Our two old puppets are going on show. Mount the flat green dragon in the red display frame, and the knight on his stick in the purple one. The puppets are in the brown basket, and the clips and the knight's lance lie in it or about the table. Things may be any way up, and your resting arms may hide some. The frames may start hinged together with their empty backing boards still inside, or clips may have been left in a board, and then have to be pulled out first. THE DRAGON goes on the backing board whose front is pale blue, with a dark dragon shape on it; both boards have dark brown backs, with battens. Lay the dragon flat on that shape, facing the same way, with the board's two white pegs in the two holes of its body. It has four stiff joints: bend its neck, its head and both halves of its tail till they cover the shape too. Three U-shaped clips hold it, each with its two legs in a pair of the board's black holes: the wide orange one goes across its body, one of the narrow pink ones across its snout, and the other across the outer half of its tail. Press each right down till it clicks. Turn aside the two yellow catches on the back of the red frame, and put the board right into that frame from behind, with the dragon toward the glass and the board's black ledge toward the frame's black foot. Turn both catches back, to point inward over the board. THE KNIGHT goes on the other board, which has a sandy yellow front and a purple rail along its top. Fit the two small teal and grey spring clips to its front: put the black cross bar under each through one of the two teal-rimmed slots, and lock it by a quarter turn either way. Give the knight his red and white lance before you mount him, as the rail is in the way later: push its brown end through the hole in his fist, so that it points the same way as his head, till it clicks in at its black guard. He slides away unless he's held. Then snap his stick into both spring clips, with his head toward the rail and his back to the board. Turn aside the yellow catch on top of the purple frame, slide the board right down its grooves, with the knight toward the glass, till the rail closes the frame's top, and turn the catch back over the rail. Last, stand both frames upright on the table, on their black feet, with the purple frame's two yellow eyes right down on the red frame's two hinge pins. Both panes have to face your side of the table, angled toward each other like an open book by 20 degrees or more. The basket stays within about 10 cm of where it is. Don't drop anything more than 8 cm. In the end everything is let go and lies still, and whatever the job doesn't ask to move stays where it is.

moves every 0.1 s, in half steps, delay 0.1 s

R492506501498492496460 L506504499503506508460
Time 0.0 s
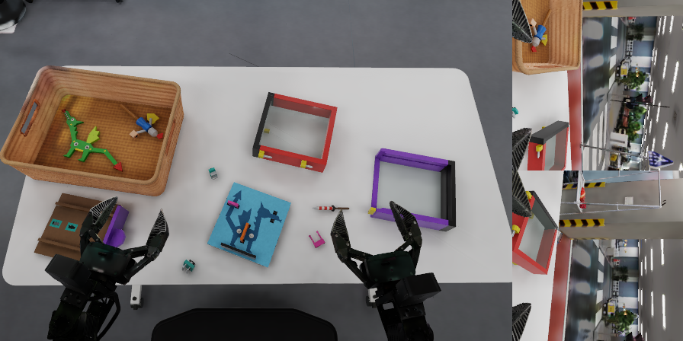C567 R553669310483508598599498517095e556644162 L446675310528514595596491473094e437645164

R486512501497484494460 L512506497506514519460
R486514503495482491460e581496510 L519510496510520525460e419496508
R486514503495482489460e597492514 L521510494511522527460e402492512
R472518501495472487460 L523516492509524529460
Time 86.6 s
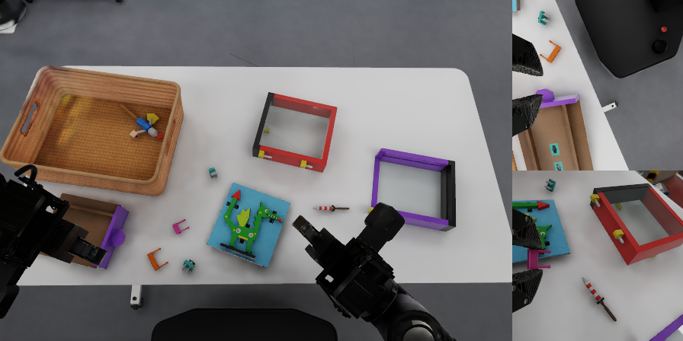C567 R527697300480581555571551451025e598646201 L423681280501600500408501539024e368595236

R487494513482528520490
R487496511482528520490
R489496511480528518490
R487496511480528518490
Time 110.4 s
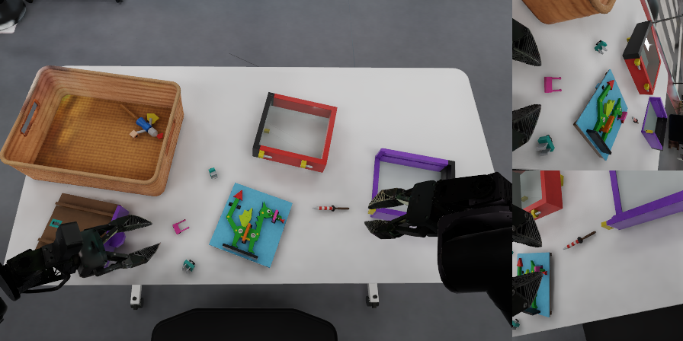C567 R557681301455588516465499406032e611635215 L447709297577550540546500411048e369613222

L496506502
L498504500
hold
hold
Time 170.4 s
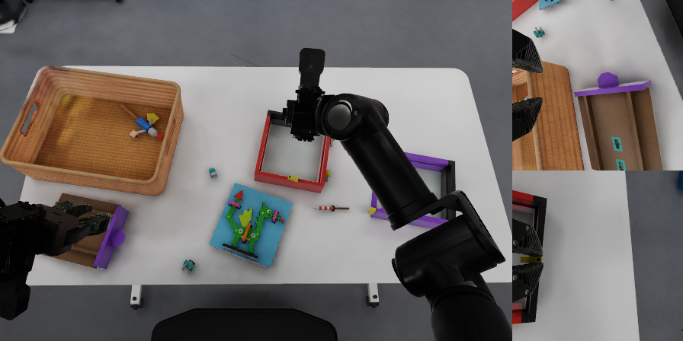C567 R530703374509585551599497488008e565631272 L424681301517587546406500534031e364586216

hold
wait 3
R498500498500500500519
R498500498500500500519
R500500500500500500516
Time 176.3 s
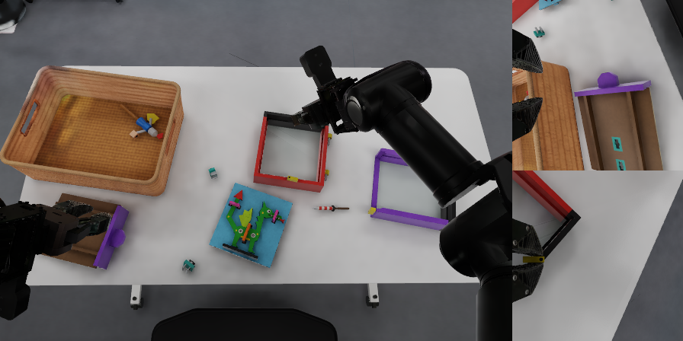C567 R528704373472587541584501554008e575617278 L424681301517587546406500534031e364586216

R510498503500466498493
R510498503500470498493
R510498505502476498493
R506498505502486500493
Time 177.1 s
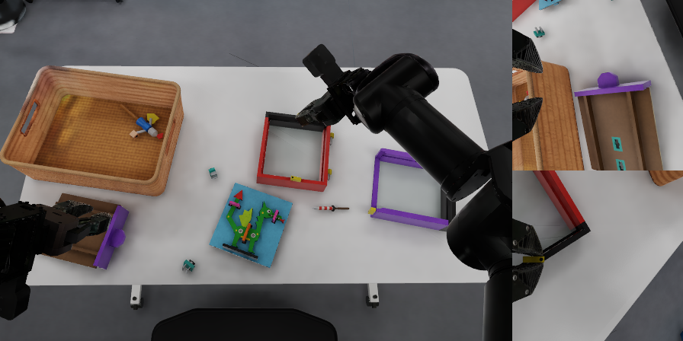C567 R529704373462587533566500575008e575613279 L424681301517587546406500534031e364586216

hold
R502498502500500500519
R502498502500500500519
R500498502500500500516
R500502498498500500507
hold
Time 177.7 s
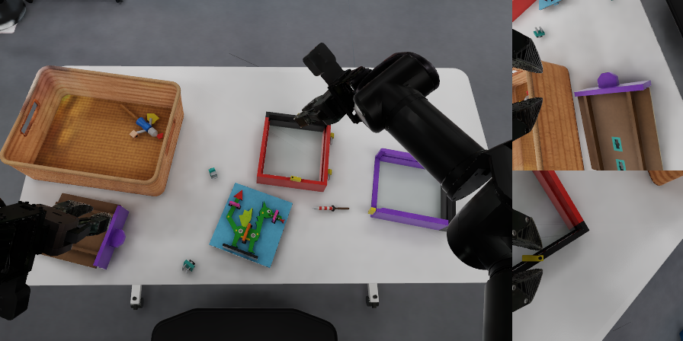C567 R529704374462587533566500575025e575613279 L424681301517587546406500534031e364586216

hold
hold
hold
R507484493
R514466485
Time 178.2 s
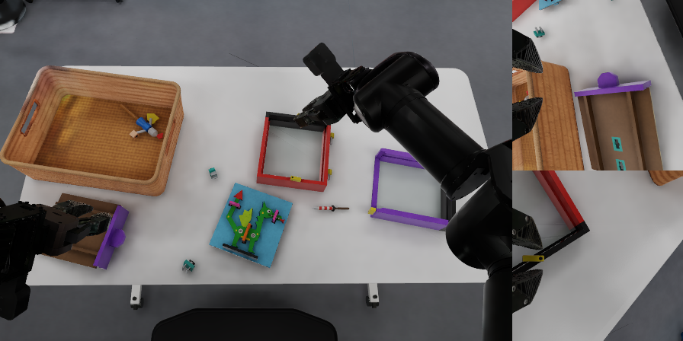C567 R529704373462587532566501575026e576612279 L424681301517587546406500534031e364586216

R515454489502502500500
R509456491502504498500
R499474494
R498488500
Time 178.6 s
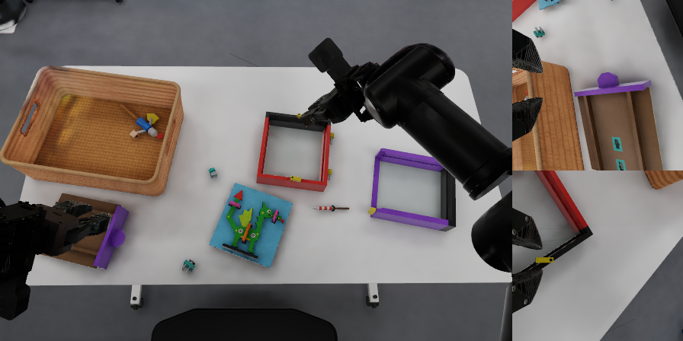C567 R532697371464587533567499574026e582609278 L424681301517587546406500534031e364586216

hold
hold
hold
hold
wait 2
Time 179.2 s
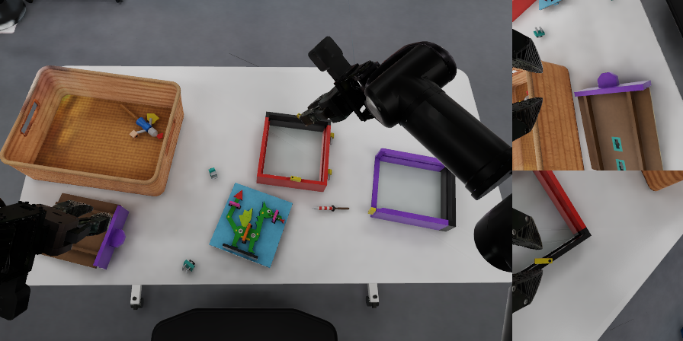C567 R531696371464587533567499574026e582609278 L424681301517587546406500534031e364586216

hold
R495512506502496500500
R491522509502492498500
R489530505502492498500
R490522499
R496520500498498498500
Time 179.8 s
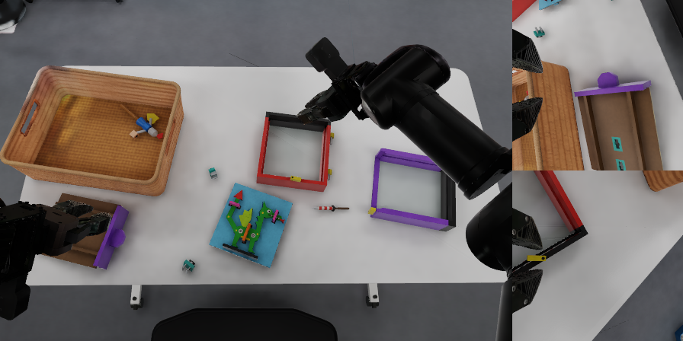C567 R530698373463586534564498577026e580610278 L424681301517587546406500534031e364586216

R492518501500496498500
R490518503
R496514500
R492516497
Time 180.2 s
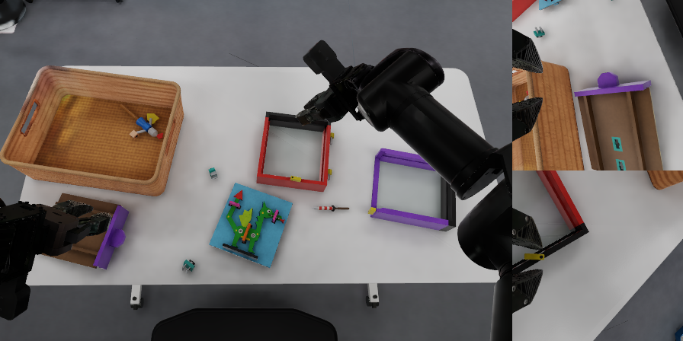C567 R530701374463587534563497577026e578611279 L424681301517587546406500534031e364586216

R490516499
R490518499
R494514497498498500475
R496508498498498500475
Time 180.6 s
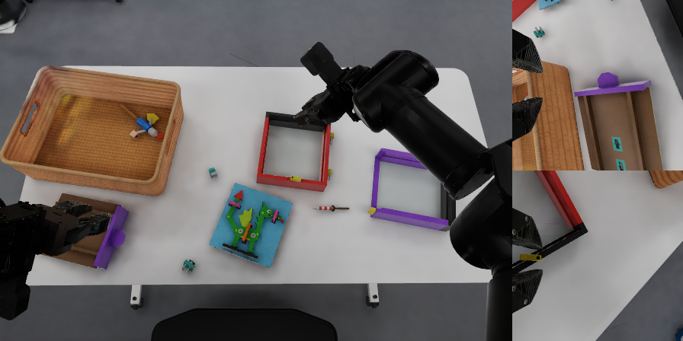C567 R529702374463587534563497577022e576612279 L424681301517587546406500534031e364586216

R498506498500498498483
R498504498500498498493
R498504498500498498493
R498506496500498500493
R498504498
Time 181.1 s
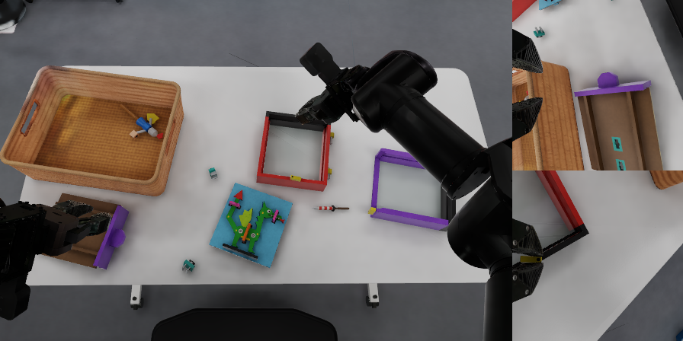C567 R529703374463587533563497578008e575612280 L424681301517587546406500534031e364586216

R498504498
R500504498
R500504498
R500504498
R500504498
R500504498
R500504498
R500504498
R500504498
R500504498
R500504498
R500504498
R500504498500512500493
R498504498500524500493
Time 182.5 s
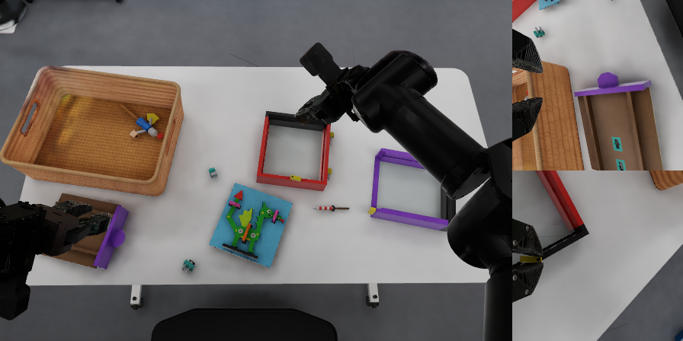C567 R528703374463587534564497577008e575612279 L424681301517587546406500534031e364586216

R499502494500532500493
R499502494500534502493
R499502494500536502493
R499502494498536504493
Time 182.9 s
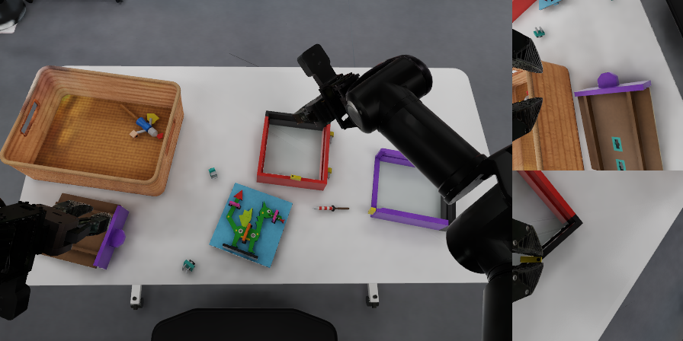C567 R529703375473586543580496560008e576615278 L424681301517587546406500534031e364586216

R497502494498534504493
R496502496500536502493
R496502496500536502493
R494502495500534504493
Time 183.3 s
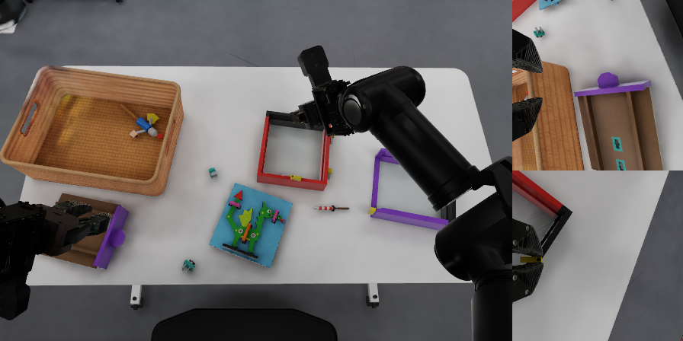C567 R529703374484586549593496537008e574620276 L424681301517587546406500534031e364586216

R494502495500536504493
R494504495500536504493
R492504495500534504493
R492504495500536504493
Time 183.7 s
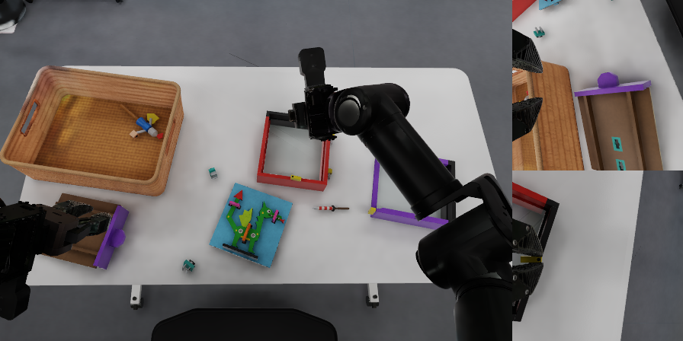C567 R529703374497585552599496512008e571626274 L424681301517587546406500534031e364586216

R492504495500532504493
R492504497500526504493
R494504497498512504493
R494504495
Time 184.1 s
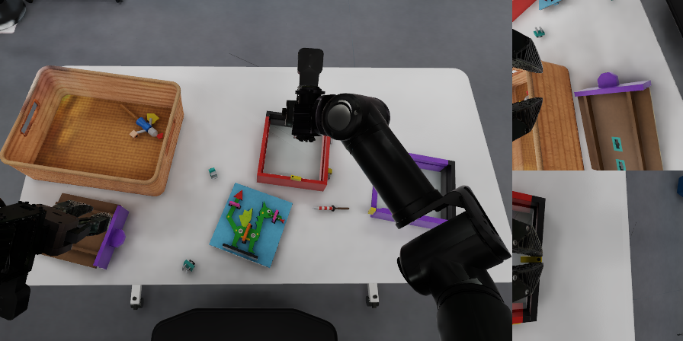C567 R529703374507585552600497492008e566630272 L424681301517587546406500534031e364586216

R496502496
R496502496
R496502496
R496502496
R498502498
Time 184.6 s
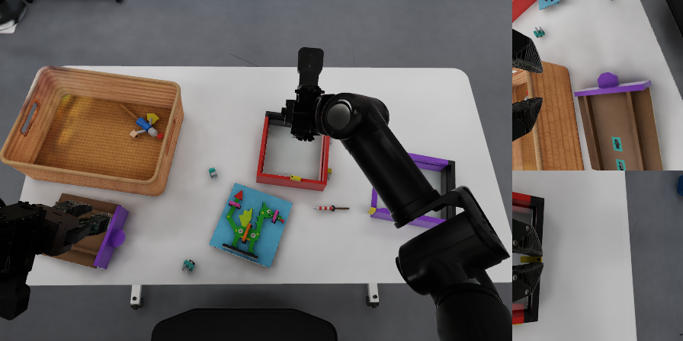C567 R529703374507585552600498491008e566630273 L424681301517587546406500534031e364586216

R498502498
R498502498
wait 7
R500500500
R500498500
R500498500500500500519
R500498500500500500519
R502498502502500498516
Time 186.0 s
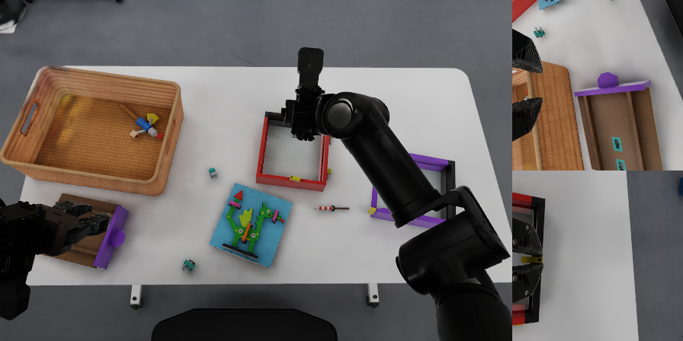C567 R528703373506586551600498492014e566630273 L424681301517587546406500534031e364586216

R505494509502502498507
R505492509
R503492508
R499492506
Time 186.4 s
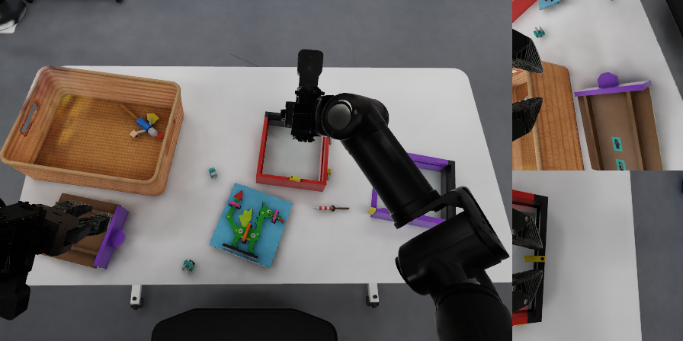C567 R529704373506586550600498491025e566630272 L424681301517587546406500534031e364586216

R500494504
R499478490
R498460478
R498466478498498504500
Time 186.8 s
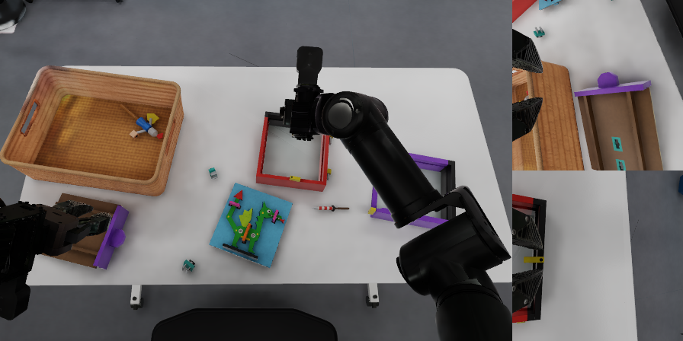C567 R528700372507586551600497491025e567630272 L424681301517587546406500534031e364586216

R500482480495496506500
R505494488
R505500494
R502504496
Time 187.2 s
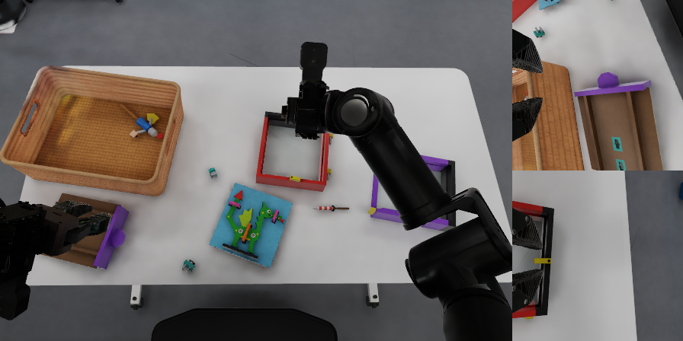C567 R527696370504586550600500493025e570631271 L424681301517587546406500534031e364586216

R502504496
R502504496
R502504496
R502504498
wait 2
R501514506
R503522512500504500500
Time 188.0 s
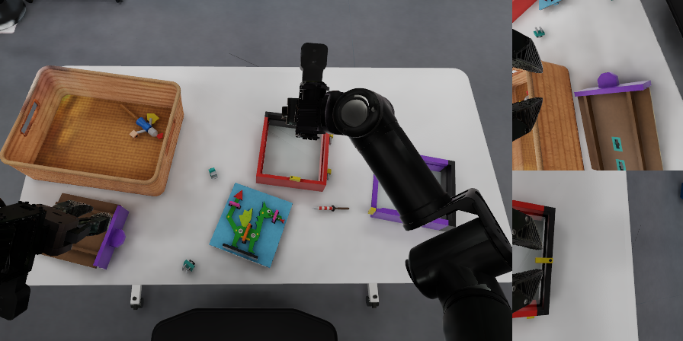C567 R528697369504587550600500493025e569631271 L424681301517587546406500534031e364586216

R501522514
R493514513
R497510512500502500500
R497508512
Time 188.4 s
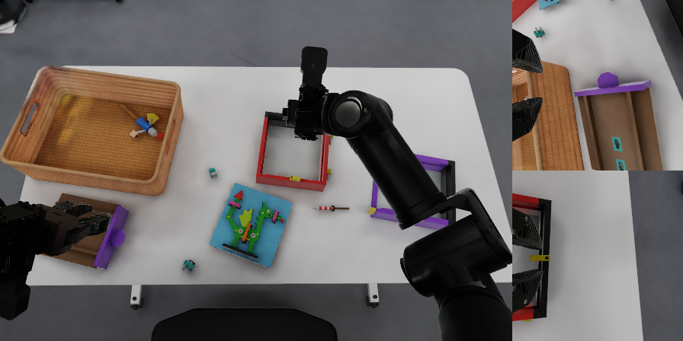C567 R529701371505587549600500490025e567631272 L424681301517587546406500534031e364586216

R495508512
R497510510
R497510510
R497504508500500500475e501488508
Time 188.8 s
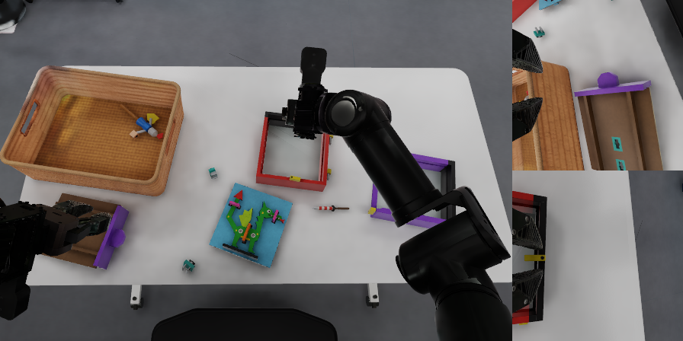C567 R529704373505587549599500490025e566630273 L424681301517587546406500534031e364586216

R495498506500500500475e503490506
R500494504502500498483
R502496504502500500493
R500496504502500500493
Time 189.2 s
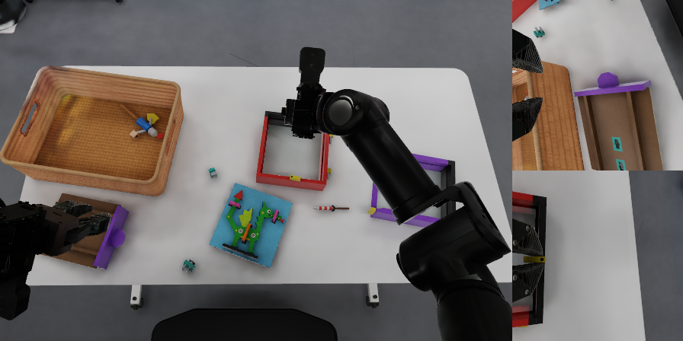C567 R528704373505587549599500490008e566628274 L424681301517587546406500534031e364586216

R500496502500500500493
hold
hold
R498498502
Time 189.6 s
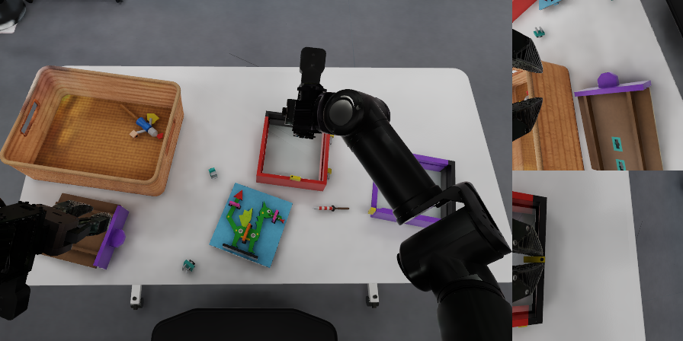C567 R529704373505587549599500489008e566628274 L424681301517587546406500534031e364586216

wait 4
R498500500500488500493
R500500500500476500493
R510498503502468498493
R512498503502466498493
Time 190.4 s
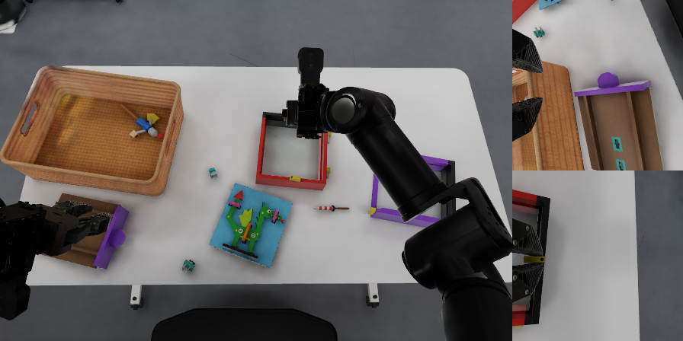C567 R527704373498587549600501502008e568626275 L424681301517587546406500534031e364586216

R508498501500466498493
R508498503500464498493
R510500503500464498493
R514500503500466498493
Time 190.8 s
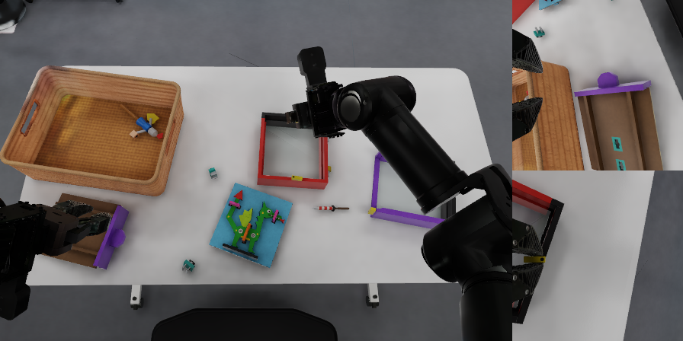C567 R527704373485587547596501528008e572621276 L424681301517587546406500534031e364586216

R514500501500466498493
R512500501500466498493
R512500503502466498493
R512500503502466498493
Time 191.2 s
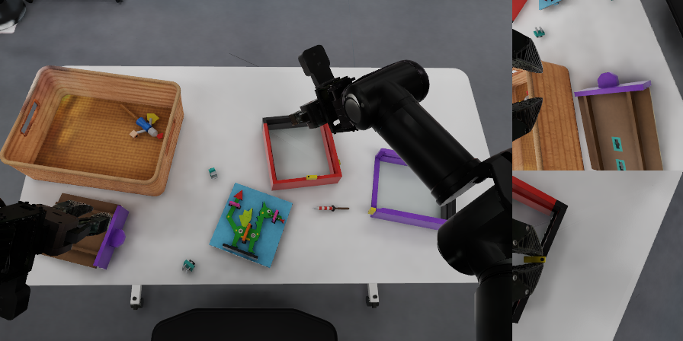C567 R527704373473587542585501552008e574616278 L424681301517587546406500534031e364586216

R512500503500466498493
R512502503500464498493
R510502503500470498493
R508502501500476498493
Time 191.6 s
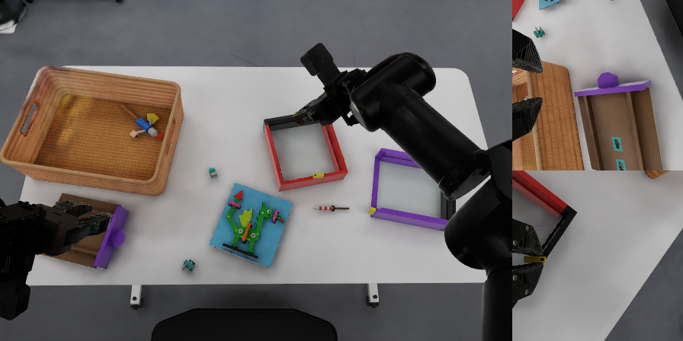C567 R528704374463587534569501572008e574613279 L424681301517587546406500534031e364586216

R504500500500486500493
R504500502
hold
hold
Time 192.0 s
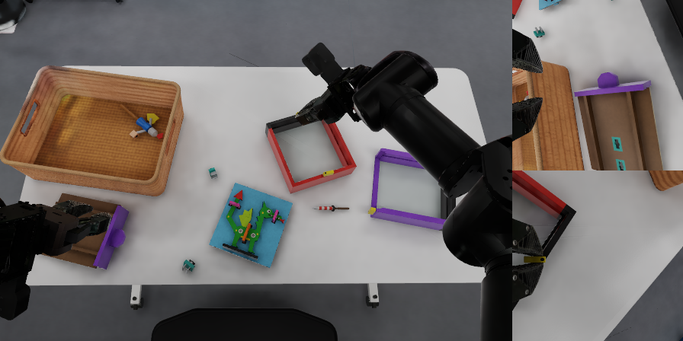C567 R529704374461587531563501578008e573612280 L424681301517587546406500534031e364586216

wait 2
R502500500500490500493
R502500500500480500493
R504502502500476498493
R506502503500474498493
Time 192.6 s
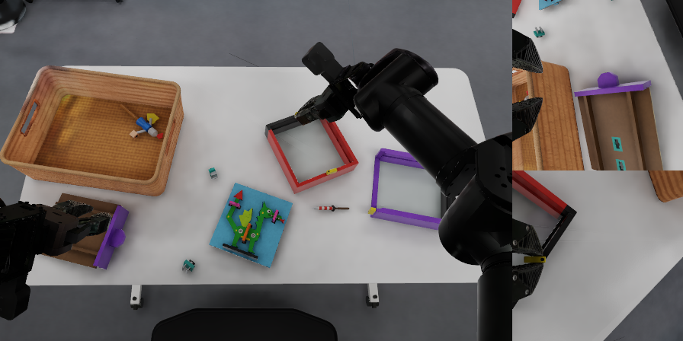C567 R528704374457587526554501584008e570612281 L424681301517587546406500534031e364586216

R504502502500470498493
R510502505500472498493
R510502499504476496493
R514506497504490496493
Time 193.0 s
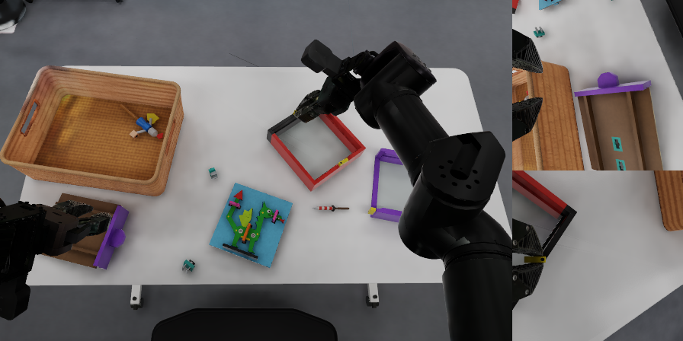C567 R527703374453586518534499594008e558613283 L424681301517587546406500534031e364586216

R512508497
R506506499
R504506496
R504506498
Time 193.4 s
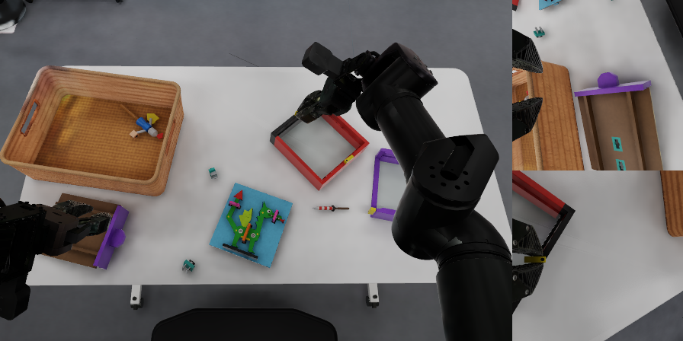C567 R528703374453587518531498595008e556614283 L424681301517587546406500534031e364586216

R504504498
R504504498
R504502498
hold
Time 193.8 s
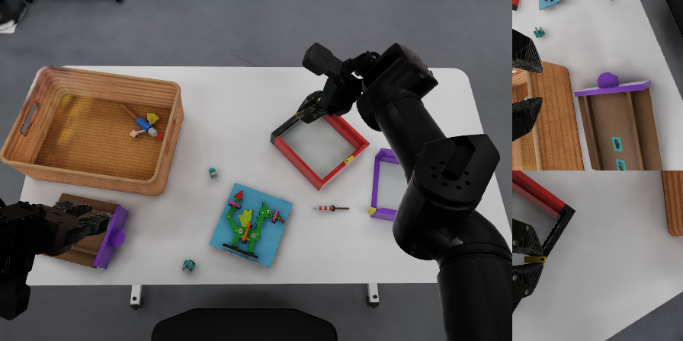C567 R528703374453587518532498595008e556614283 L424681301517587546406500534031e364586216

Re490502499
Re488502501
R510502501501498492493
R504496504
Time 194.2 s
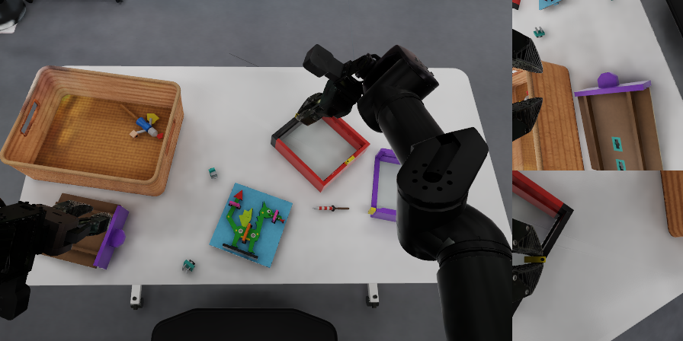C567 R528704373453587517532499595008e556614282 L424681301517587546406500534031e364586216

R501494506
R501494506
R501496506
R500496504
